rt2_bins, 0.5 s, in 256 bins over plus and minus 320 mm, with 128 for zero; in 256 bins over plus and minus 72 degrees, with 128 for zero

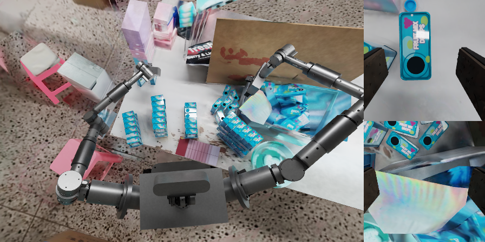R 479 -427 287, 3 5 -100, 80 -60 0, 78. L 715 146 132, 37 -8 -93, -20 -98 0, 60. Camera -4 -3 1340, 29 -2 -96, -8 -100 0

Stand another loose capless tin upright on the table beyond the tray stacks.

0 128 128 128 128 128 128 0 107 76 135 107 134 129 61
